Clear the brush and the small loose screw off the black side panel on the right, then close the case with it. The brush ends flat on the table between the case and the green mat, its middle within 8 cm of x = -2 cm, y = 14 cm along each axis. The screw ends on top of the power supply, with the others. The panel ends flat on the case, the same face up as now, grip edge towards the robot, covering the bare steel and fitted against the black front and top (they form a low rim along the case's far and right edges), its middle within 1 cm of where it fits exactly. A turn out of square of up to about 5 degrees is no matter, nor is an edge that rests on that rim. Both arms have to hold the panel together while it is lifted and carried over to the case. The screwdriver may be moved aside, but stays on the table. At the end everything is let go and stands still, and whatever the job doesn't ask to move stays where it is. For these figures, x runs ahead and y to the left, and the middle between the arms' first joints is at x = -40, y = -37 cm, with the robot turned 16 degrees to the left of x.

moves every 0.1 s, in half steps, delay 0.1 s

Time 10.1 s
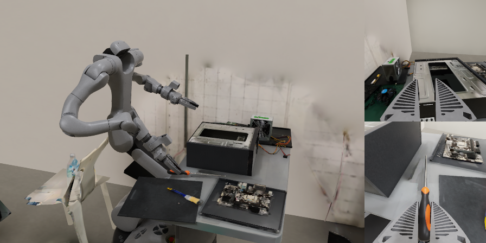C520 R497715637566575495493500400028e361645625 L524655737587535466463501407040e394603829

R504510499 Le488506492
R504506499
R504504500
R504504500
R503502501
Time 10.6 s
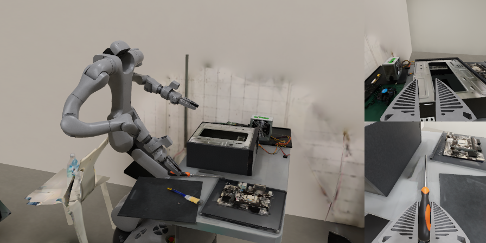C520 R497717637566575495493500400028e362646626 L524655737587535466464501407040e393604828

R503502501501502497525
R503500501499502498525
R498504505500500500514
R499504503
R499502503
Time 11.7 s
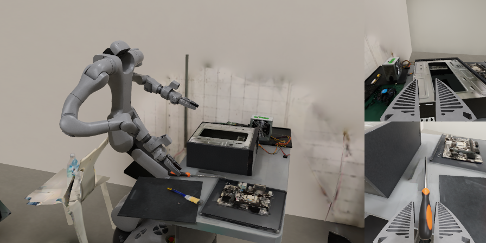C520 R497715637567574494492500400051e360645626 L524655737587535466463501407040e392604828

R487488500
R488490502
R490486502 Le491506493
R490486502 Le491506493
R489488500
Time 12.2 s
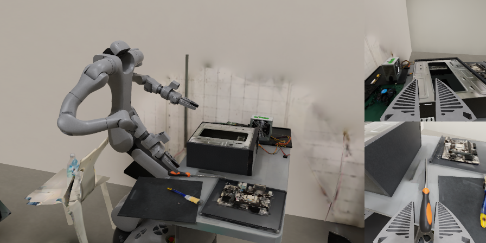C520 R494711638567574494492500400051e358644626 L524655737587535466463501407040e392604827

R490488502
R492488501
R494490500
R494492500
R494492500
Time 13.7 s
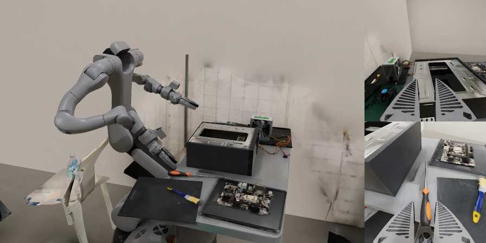C520 R491705638567574494492500400051e356642626 L524655737587535466464501407040e390605826

R497494499
R496496501
R498494501
R496494500
R496494500
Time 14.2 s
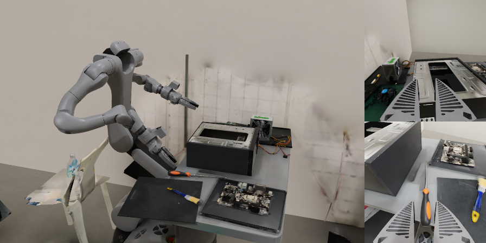C520 R491704638567574494492500400052e356642626 L524655737587535466464501407040e390605826

R496496501
hold
hold
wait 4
R497502499504504500500e496500506
R493508492516512498500e478498521
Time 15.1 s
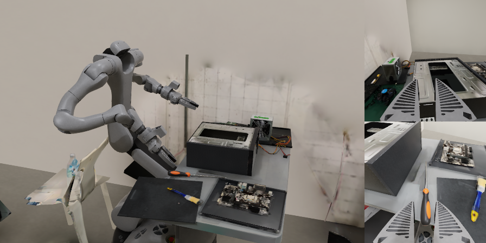C520 R490704638567574495492500400052e354642627 L524655737587535466463501407040e390605826

R481514477530522495500e452490543
R462520454538532492500e429478562
R437522421541540489500e412462575
R404520380536546487500e403444585
R366514345526550488500e400426588
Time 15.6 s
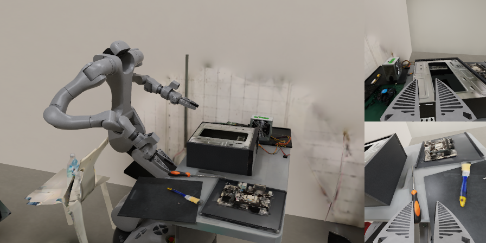C520 R483704623573569497469528409052e341636638 L524655737587535466463501407040e390605826

R331502326512548491500e407412583
R312484324500542494500e420402577
R314470347492534496500e435404567
R343466385491524499500e455420551
R397478434494512500500e473448531
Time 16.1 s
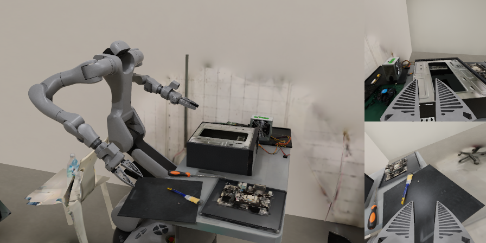C520 R444698581574562473443535425052e322617655 L524655737587535466463501407040e390605826

R455494476e490476512
R487500494
hold
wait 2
R498502494499502498500e501502502
R490512491505504496500e505512507
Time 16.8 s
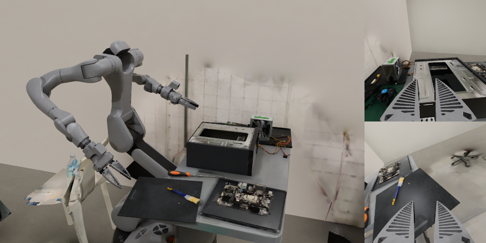C520 R435696575573561469440533427052e319612659 L524655737587535466463501407040e390605826

R483526487514508491500e512526510
R476534481520514486500e520540514
R472540476525518480500e526550518
R473542478528520473500e535560519
R475542479530524466500e542566521
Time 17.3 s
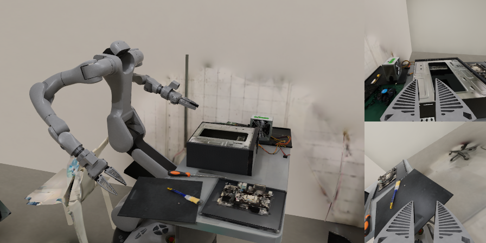C520 R429703571577557471439551440052e323620662 L524655737587535466463501407040e390605826

R479540484532526460500e550568520
R484534487532528454500e556570520
R490528491533530450500e562570518
R492522495532530448500e566566516
R492514496527530447500e569562515
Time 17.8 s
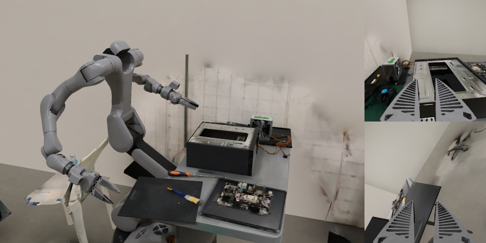C520 R423711567587533464456585472052e336635667 L524655737587535466463501407040e390605826

R493512498524530449500e569556513
R494510502523528451500e566548512
R494508502519526459500e558540508
R495506504515522465500e550530507
R498506505509516473500e539522503
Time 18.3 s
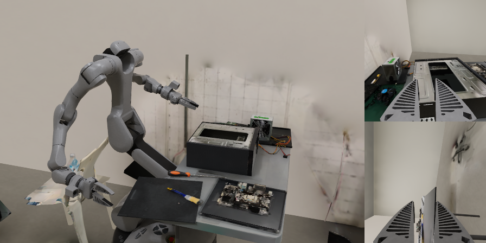C520 R419712567584506446490599496052e350647670 L524655737587535466463501407040e390605826

R501506504507510485500e524514502
R505502502504504492500e511506502
R507500502
R507500502
R506498500
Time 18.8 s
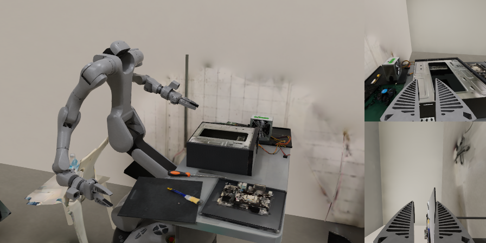C520 R418713567580500441500600500052e355649670 L524655737587535466463501407040e390606826

R507498502
R504498500
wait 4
L500502496e502506499
L505510479496502500500e509524495
L511520460491506499500e520548491
L516528434489508500500e532568484
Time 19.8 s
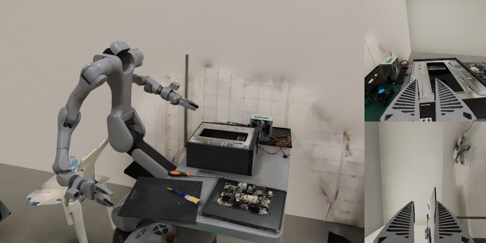C520 R419713567581500441500600500052e355649670 L524657734587534464462499407040e392610825

L520528410487512499500e549588478
L521528384486518497500e564596470
L516528360486522497500e578600463
L511522338487526494500e592598455
L501516325490532491500e605592449
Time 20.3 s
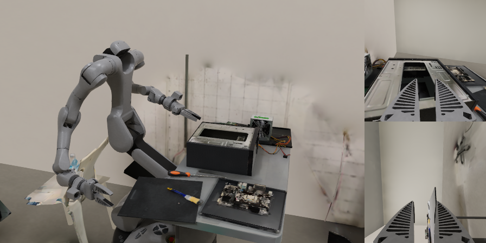C520 R419713567581500441500600500052e355649670 L525666703579529447448487416040e406631817

L493510319494536489500e612580446
L483508321498536488500e619566441
L475510332503536484500e621552441
L471512351506536483500e616536444
L470514372509532484500e607522450
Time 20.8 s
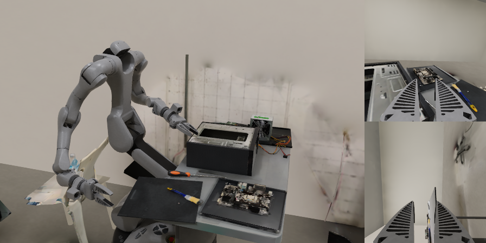C520 R419713567581500441500600500052e355649670 L516671657559522422422489438040e432648804

L473518399509528484500e594512455
L481518424509522484500e579504465
L490516448508516488500e558500472
L500508470505510492500e536498482
L503506490e517498494
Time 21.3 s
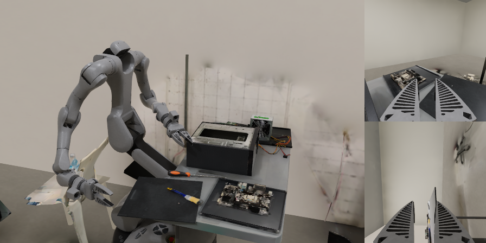C520 R419713567581500441500600500052e355649670 L508675635544522413410502455040e451651794

L504504500
L503504501
L503504501
L503504501
hold
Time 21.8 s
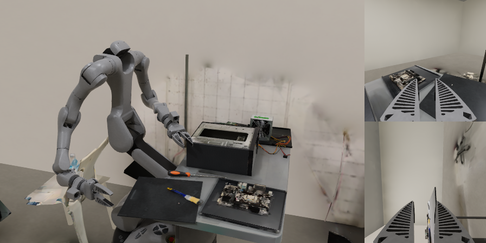C520 R419713567581500441500600500052e355649670 L509676635543522413410504457040e454651793

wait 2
L499506492501500502500e504502492
L492520467501502508500e517508472
L483538432501506515500e537510444
L476548400502510518500e559508417
L468552379505512519500e575500396
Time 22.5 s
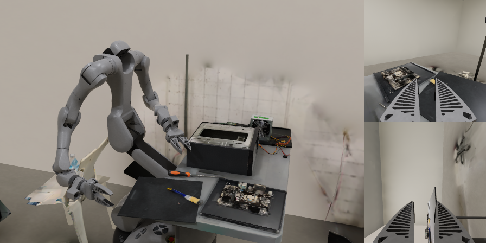C520 R419713567581500441500600500052e355649670 L504682625538526411408497460040e459652785

L462552369508516516500e584486380
L460552370512518510500e588470369
L465552383518518504500e586452368
L479548403523516498500e577438374
L500542425523514494500e565432387
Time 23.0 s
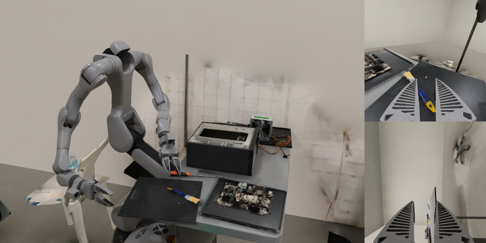C520 R419713567581500441500600500052e355649670 L490701596520542411404490474040e477646757

L517532447519510489500e551434407
L526522467517504487500e536444429
L523508481510502492500e520464456
L511498490e508484482
hold
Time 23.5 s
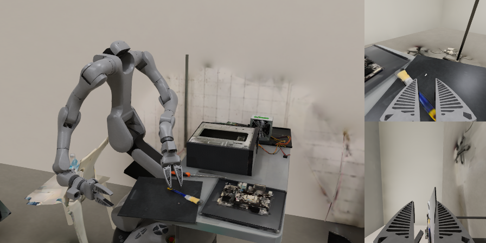C520 R419713567581500441500600500052e355649670 L493708586518552417402500479040e487634738

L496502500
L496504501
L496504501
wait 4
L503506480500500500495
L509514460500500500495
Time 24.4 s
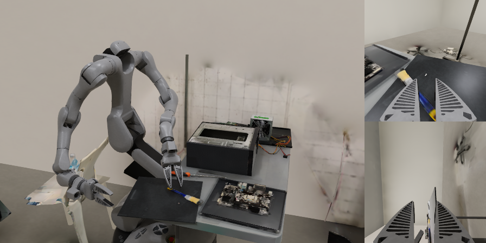C520 R419713567581500441500600500052e355649670 L493709586517553417402500480040e487633736

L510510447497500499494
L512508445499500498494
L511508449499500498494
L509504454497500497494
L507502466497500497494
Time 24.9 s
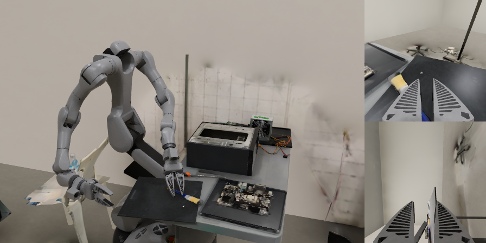C520 R419713567581500441500600500052e355649670 L496714575517554417402499479028e482629723

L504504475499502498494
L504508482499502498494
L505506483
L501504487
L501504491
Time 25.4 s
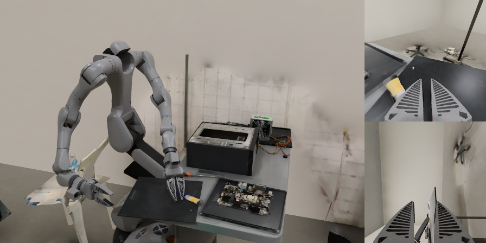C520 R419713567581500441500600500052e355649670 L497717570517553417402499479018e476625714

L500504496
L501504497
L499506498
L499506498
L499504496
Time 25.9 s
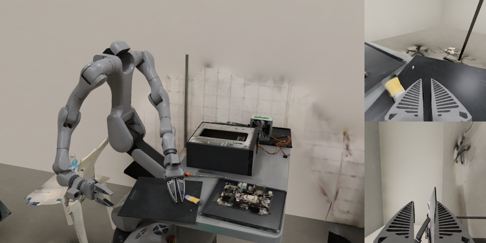C520 R419713567581500441500600500052e355649670 L497718569517553417402499479018e473624711

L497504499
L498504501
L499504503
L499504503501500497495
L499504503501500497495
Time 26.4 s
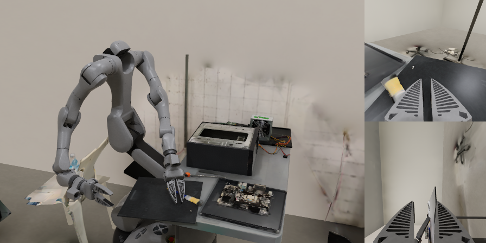C520 R419713567581500441500600500052e355649670 L497718569517553417402499479017e472623710

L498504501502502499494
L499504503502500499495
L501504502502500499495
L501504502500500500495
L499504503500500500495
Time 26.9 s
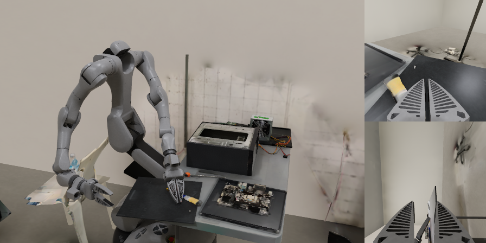C520 R419713567581500441500600500052e355649670 L497718569518553417402500479004e472623709

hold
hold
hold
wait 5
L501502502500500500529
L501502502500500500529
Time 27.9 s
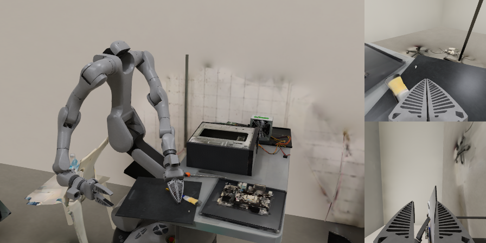C520 R419713567581500441500600500052e355649670 L497719569517552417402500480004e472623710

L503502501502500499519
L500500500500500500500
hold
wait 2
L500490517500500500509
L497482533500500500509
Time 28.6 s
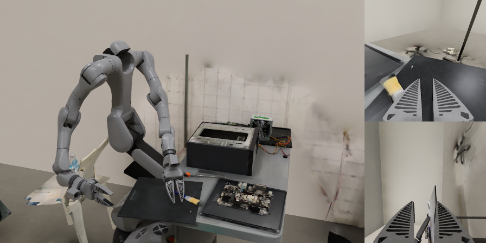C520 R419713567581500441500600500052e355649670 L495718569516553417402500480029e473624711

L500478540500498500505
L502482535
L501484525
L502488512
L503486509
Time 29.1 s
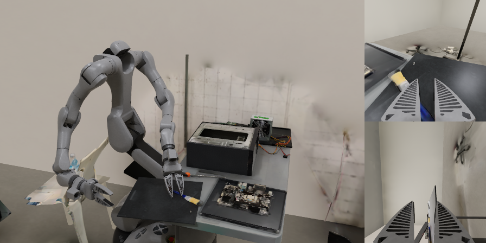C520 R419713567581500441500600500052e355649670 L494715577517554417402501480035e482631725

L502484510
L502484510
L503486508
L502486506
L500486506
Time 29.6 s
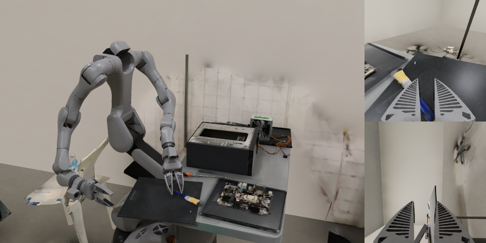C520 R419713567581500441500600500052e355649670 L494713580517554417402501480035e484632729

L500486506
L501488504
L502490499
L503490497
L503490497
